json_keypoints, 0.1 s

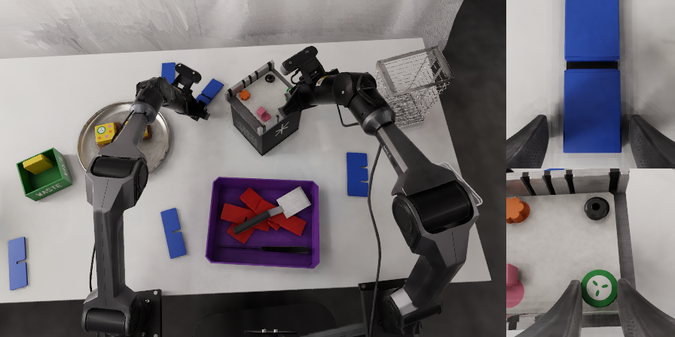R 481 -100 191, 50 38 -78, 60 -80 0, 25. L 568 174 16, 36 -26 -90, -58 -81 0, 60. Camera -2 0 906, 38 1 -93, -4 -100 -2
{"right": {"points": [420.4, -145.7, 283.7, 467.1, -81.8, 190.7, 494.3, -117.7, 190.6]}, "left": {"points": [524.7, 204.5, 123.4, 544.8, 141.3, 15.8, 591.0, 206.1, 15.8]}}

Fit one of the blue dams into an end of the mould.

{"right": {"points": [420.1, -145.9, 287.8, 470.9, -84.1, 196.2, 494.1, -115.4, 196.2]}, "left": {"points": [525.4, 202.1, 120.3, 545.5, 138.5, 12.9, 592.0, 203.2, 12.8]}}
